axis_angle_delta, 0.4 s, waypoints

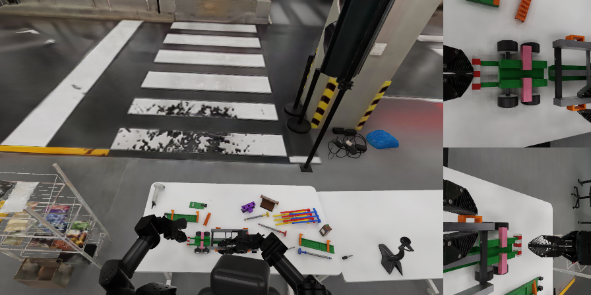R 371 31 80, 1 87 -49, 100 -2 -1, 22. L 433 242 62, -1 -48 -88, -100 3 -1, 0. Camera -95 78 1398, 69 -4 -72, -2 -100 3

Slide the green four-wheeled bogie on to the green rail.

right position: 0.0 0.0 0.0; rotation: 0.22 -0.93 0.29 0.1; gripper: 0.0
left position: -0.2 0.8 -1.9; rotation: -0.92 0.17 0.35 1.6
